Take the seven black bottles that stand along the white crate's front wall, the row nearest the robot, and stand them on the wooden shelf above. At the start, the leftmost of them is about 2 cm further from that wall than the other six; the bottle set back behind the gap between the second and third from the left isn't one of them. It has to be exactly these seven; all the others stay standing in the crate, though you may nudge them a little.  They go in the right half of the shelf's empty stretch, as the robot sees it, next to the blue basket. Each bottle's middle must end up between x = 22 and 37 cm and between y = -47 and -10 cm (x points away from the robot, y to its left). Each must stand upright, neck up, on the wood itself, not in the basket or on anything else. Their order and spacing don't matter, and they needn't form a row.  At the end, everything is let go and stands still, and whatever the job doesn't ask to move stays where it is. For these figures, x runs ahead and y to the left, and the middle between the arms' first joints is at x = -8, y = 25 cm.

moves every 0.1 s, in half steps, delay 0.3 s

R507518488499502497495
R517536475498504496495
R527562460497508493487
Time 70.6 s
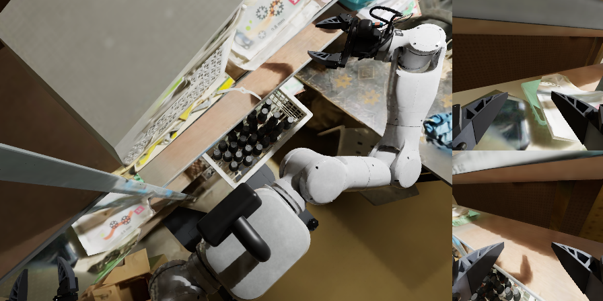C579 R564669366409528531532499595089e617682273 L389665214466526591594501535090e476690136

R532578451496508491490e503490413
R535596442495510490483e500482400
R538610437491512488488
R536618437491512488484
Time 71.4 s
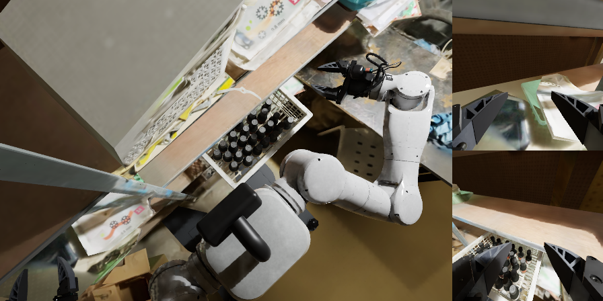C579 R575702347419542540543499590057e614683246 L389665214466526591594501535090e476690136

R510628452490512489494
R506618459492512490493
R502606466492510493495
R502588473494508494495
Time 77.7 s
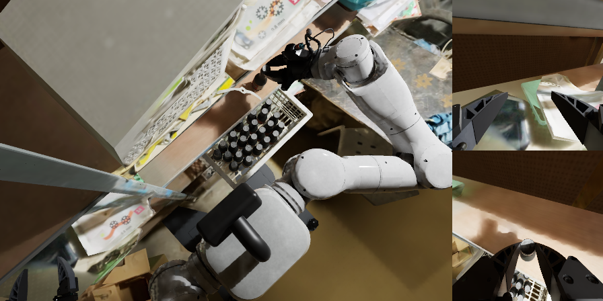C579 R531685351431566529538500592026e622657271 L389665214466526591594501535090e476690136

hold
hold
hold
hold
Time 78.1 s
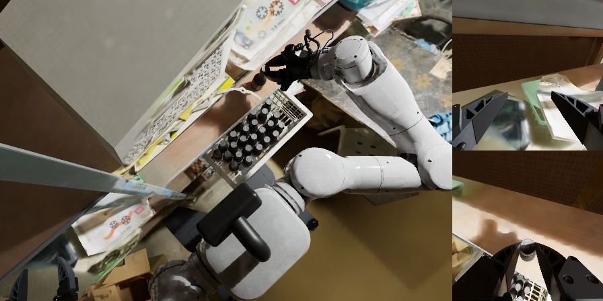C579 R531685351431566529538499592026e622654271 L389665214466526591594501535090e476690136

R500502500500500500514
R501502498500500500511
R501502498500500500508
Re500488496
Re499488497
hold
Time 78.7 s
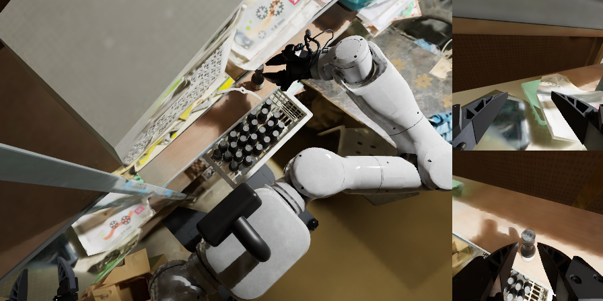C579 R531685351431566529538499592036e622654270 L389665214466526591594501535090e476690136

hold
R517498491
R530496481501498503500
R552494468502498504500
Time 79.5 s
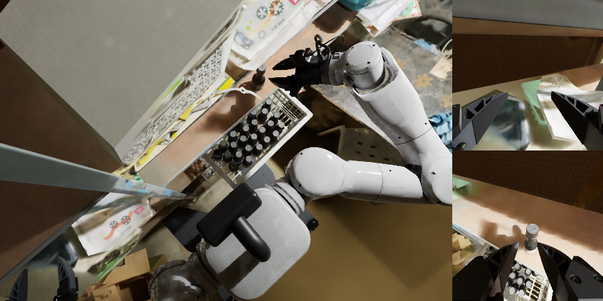C579 R540684344427563527534500594036e621652257 L389665214466526591594501535090e476690136

R579580454501512505500
R542612465499514506500
R520626479498516503500
R505630484498514503500
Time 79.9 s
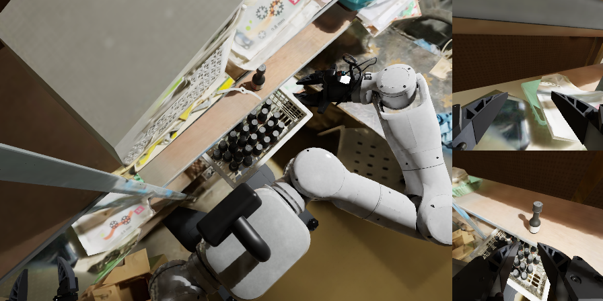C579 R558691333426560529535498594036e616655238 L389665214466526591594501535090e476690136

R505630484498514503500
R505630484498514503500
R505632484496516502500e480558483
R504620486496516502500e479558488
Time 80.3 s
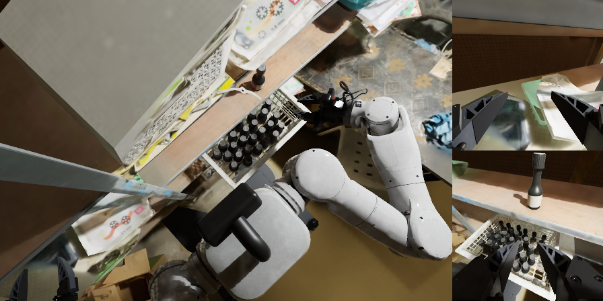C579 R562717330429559537545498589036e612663229 L389665214466526591594501535090e476690136

R502608489498514503500
R503590490498510503500
R502578492498508503500
R503560495499508502500
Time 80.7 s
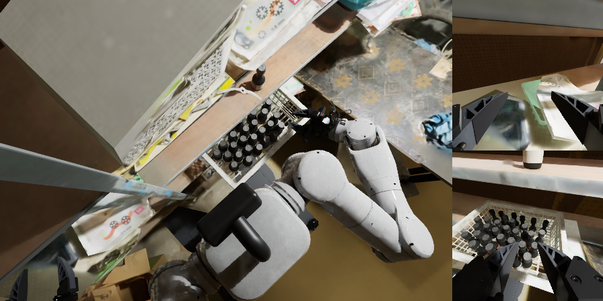C579 R563742328433559544554499584036e608672227 L389665214466526591594501535090e476690136

R501546494499506502500
R499524497
R500508500
hold
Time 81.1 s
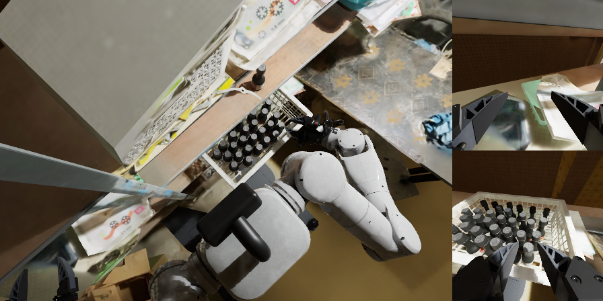C579 R564754327434559547558500581036e606678227 L389665214466526591594501535090e476690136

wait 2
R493516508498506496500
R486532512495514492500
R477534512496512495500
R479532511497508498500
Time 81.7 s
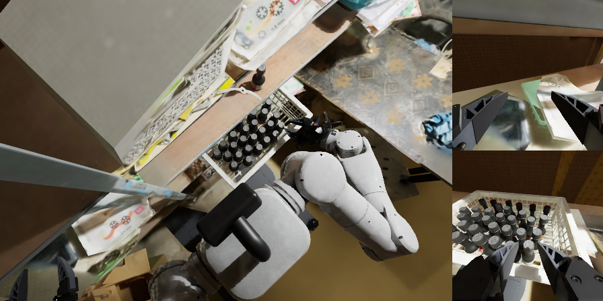C579 R564756327436560548560500580036e606680227 L389665214466526591594501535090e476690136

R486530508
R490528505
R493524503
R495518504
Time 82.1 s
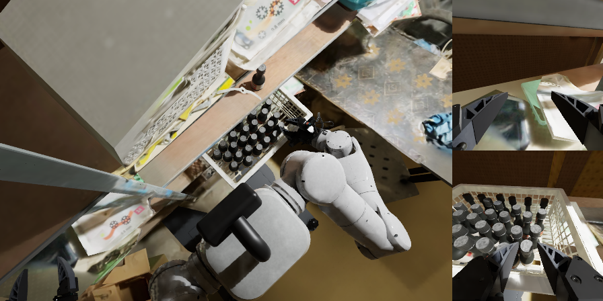C579 R561763330441563551566500575036e604684228 L389665214466526591594501535090e476690136

R496508502500500500477
R497502501500500500477
R498500499500500500486
R498500499500500500488
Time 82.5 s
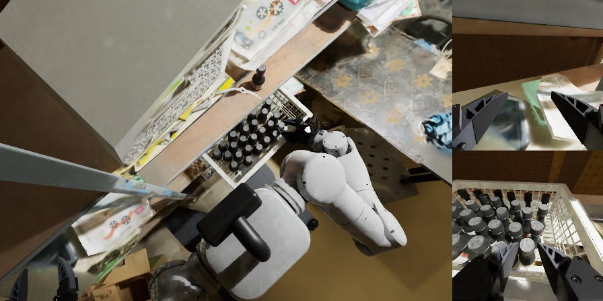C579 R560766330441563551566500575027e604686229 L389665214466526591594501535090e476690136

R498500499500500500488
R498500499500500500488
R500482500
R503464502
R508438502502494501490
R510422499502488501490
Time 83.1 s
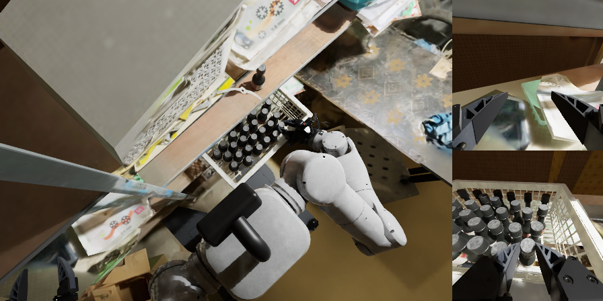C579 R560765330442563551566500575026e604685229 L389665214466526591594501535090e476690136

R514402499503484499490
R513388501504480500490
R512376503503480502490
R512368507503484502490
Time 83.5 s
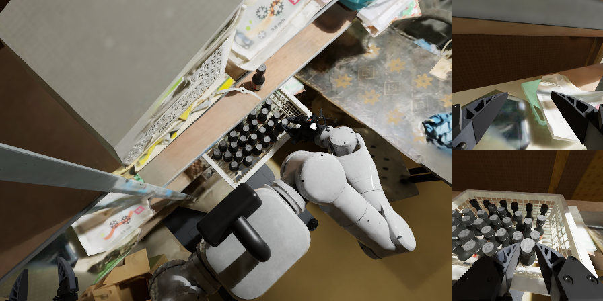C579 R562750330437562547561501579026e607678228 L389665214466526591594501535090e476690136

R504364512504488500490
R497366512503490499490
R492366514503488499490
R491364515504490500490
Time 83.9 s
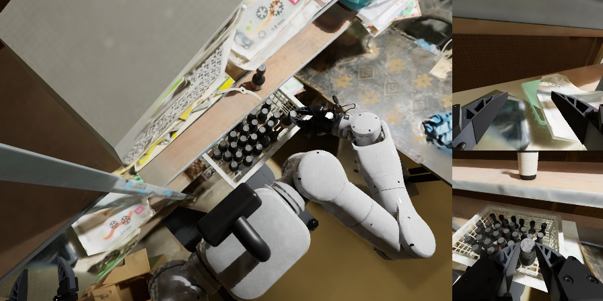C579 R563724331431559541552501586026e610668228 L389665214466526591594501535090e476690136

R489366519504490500490e519480530
R488368521503490499490e525482541
R467394548504494498490
R445422572
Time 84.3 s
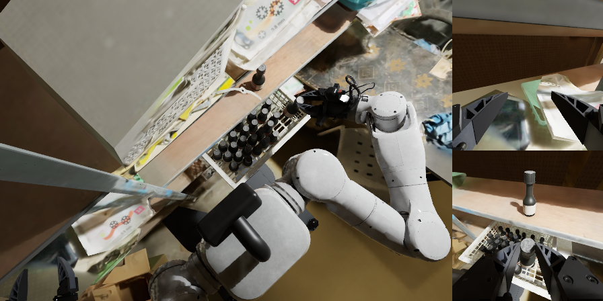C579 R561697333427558536546501589026e614661233 L389665214466526591594501535090e476690136

R431464575501496498490
R433492576499498497490
R437506565498500496490
R444506555
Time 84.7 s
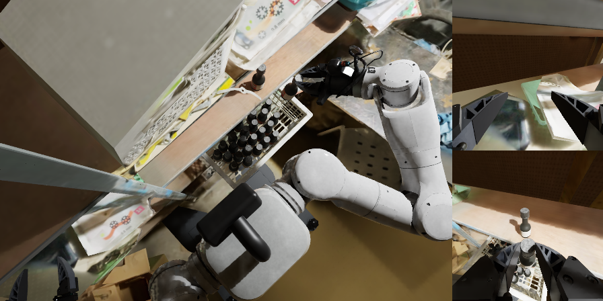C579 R552681346428559536545500589026e620659248 L389665214466526591594501535090e476690136

R455510543498498496490
R465516535
R476518520498500496490
R488518509e500480516
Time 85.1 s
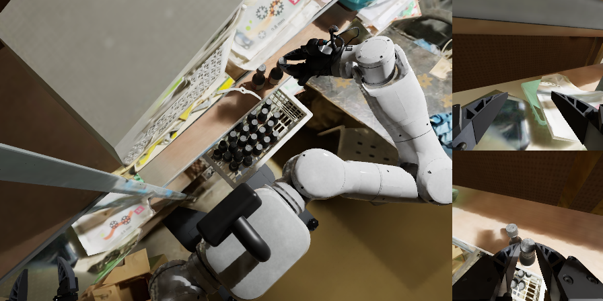C579 R542682357430561536545499589026e622658265 L389665214466526591594501535090e476690136

R493510503e500482504
R498504499
hold
hold
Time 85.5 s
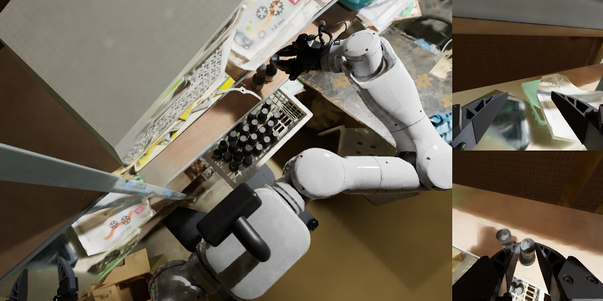C579 R539686360431563536545500589026e622656271 L389665214466526591594501535090e476690136

R498500499500500500514
R498500499500500500512
R500500500498500499508
hold
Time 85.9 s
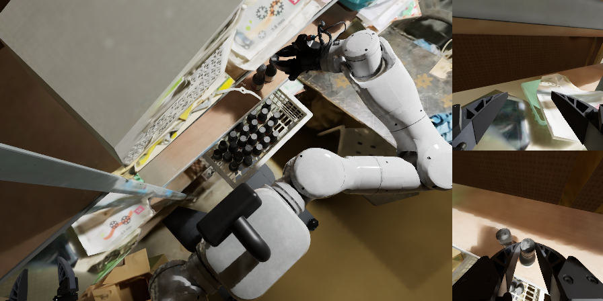C579 R539686360431563536545499589028e622655271 L389665214466526591594501535090e476690136

hold
hold
R513498487501498503500
R527496474
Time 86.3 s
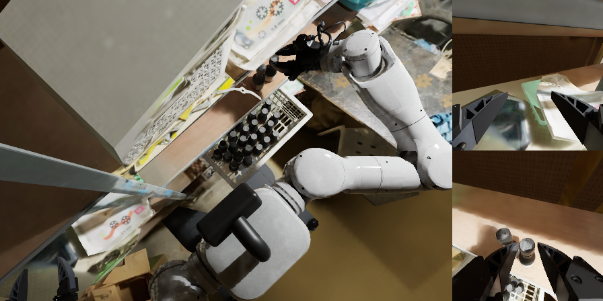C579 R539686360431563536546500589036e622655269 L389665214466526591594501535090e476690136

R553496459502498501500
R564494448501496503500
R584496434502498504500
R596498423502496504500
R581540420501504503500
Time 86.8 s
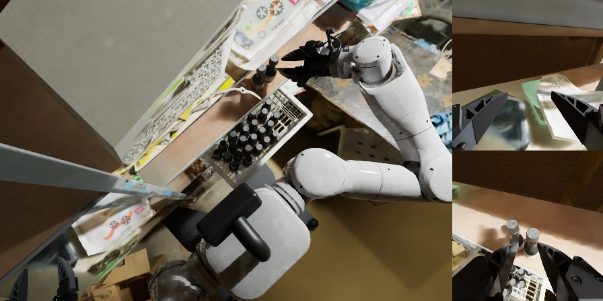C579 R547684352428561533542500591036e621655258 L389665214466526591594501535090e476690136

R562576428501510503500
R520608435500512504500
R498622452499516502500
R480628455498516503500
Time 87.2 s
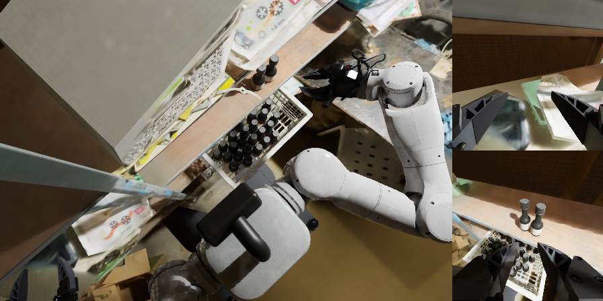C579 R563691337427559534542499591036e616657238 L389665214466526591594501535090e476690136

R479628457498516503500e454548444
R479626457498516503500e453548450
R477624460500516504500
R481616463500514504500
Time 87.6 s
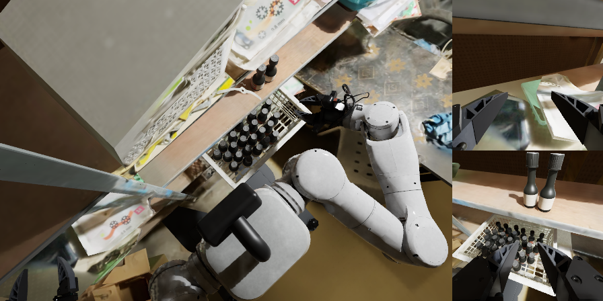C579 R562718328432560542552499585036e608664224 L389665214466526591594501535090e476690136

R483606466498514503500
R487588471499512502500
R487574476499510502500
R491558483499508502500
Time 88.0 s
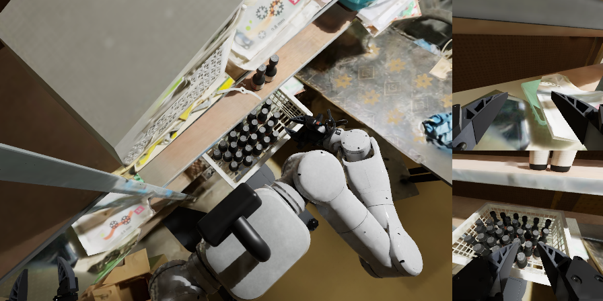C579 R559741321436559549560499580036e600672217 L389665214466526591594501535090e476690136

R492544486499506502500
R497522493
R497506498
hold
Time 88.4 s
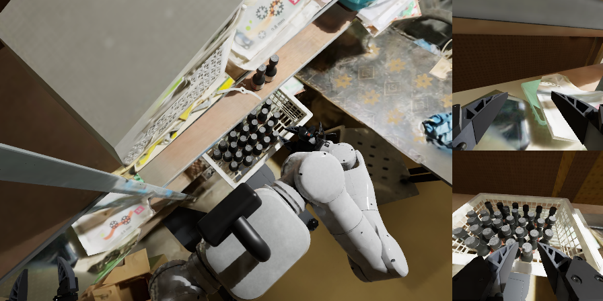C579 R557753317439559552564499577036e596676214 L389665214466526591594501535090e476690136

hold
R493516508492508493500
R486532515484516483500
R475532518484512483500
R475530518488508488500
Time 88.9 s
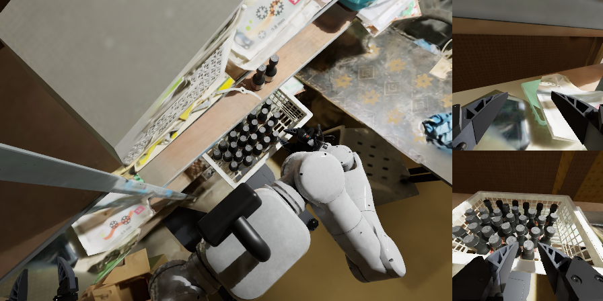C579 R558756317442563552567500574036e595678215 L389665214466526591594501535090e476690136

R483528513494504494500
R486524508
R492522505
R495518504
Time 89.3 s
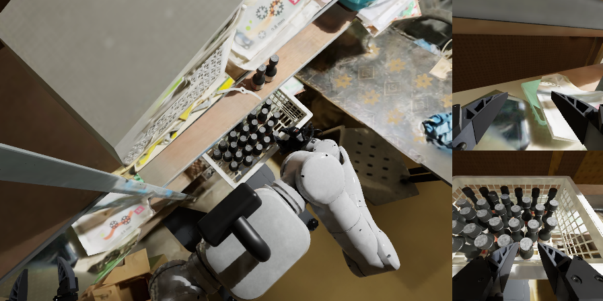C579 R554763320452572550573500569036e595682217 L389665214466526591594501535090e476690136

R498510503500500500476
R499502502501500498476
R499500502501500498486
R498500499500500500487
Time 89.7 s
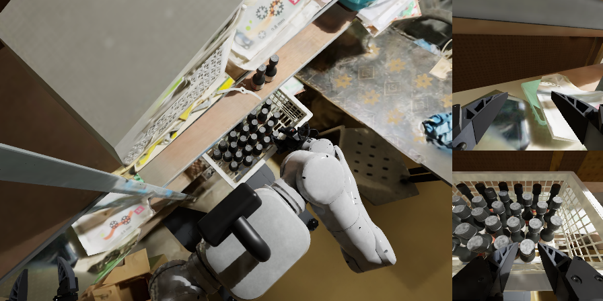C579 R554766321452572550573500569027e595685218 L389665214466526591594501535090e476690136

R498500499500500500487
R498500499500500500487
R500480500
R502460501
R504434505502490501490
R507418504502480501490
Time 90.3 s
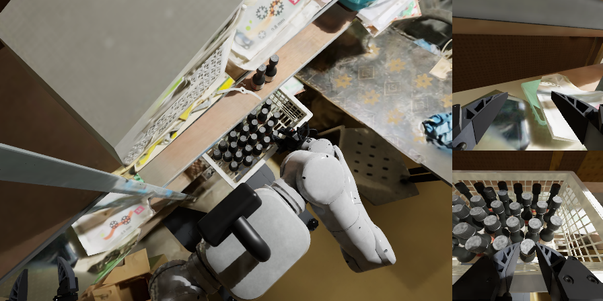C579 R554765321453573550573500569026e596684218 L389665214466526591594501535090e476690136

R513398506504472500490
R513382506504468500490
R518370513504474500490
R521366520506478501490
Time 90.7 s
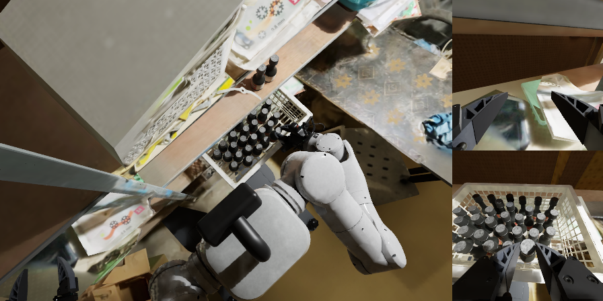C579 R554749321446571544564501577026e600677219 L389665214466526591594501535090e476690136

R531368533507486504490
R540372545507494504490
R547376554509496505490
R544376555509496505490
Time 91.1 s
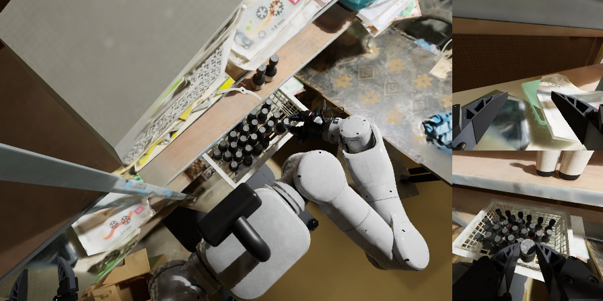C579 R558722324436568537551502586026e607669223 L389665214466526591594501535090e476690136

R546376556508498507490
R543376556508498507490
R514398577505500503490
R484418593503500502490
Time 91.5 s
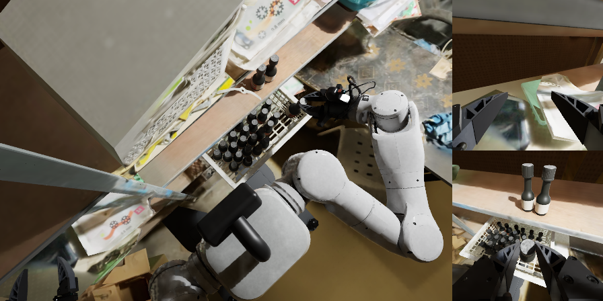C579 R566697334432563538549501587026e613665233 L389665214466526591594501535090e476690136

R450456591502498501490
R437488585499500497490
R434502570498500496490
R440504560
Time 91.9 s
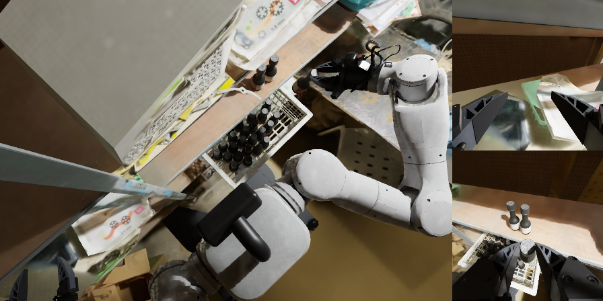C579 R565681351431560541551500586026e620661250 L389665214466526591594501535090e476690136

R453510546498500496490
R461514537496500495490
R475516522498498496490
R484518511498498496490e500476516
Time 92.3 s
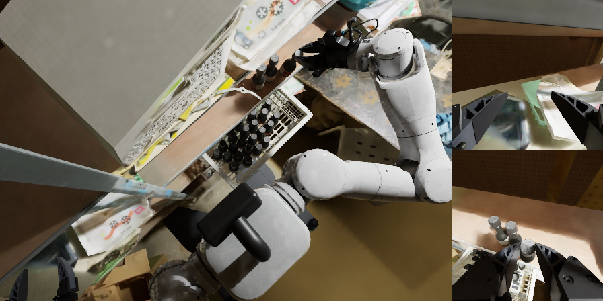C579 R554682364434563540552500586026e622660266 L389665214466526591594501535090e476690136

R494512506e501476505
R497504501
hold
hold
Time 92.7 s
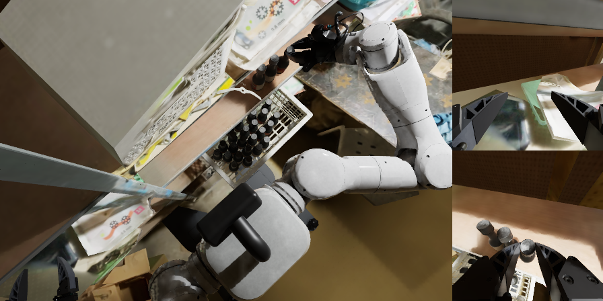C579 R550685367435565539551500586026e622658271 L389665214466526591594501535090e476690136

hold
R500500500500500500514
R500500500500500500511
R500500500500500500508
hold
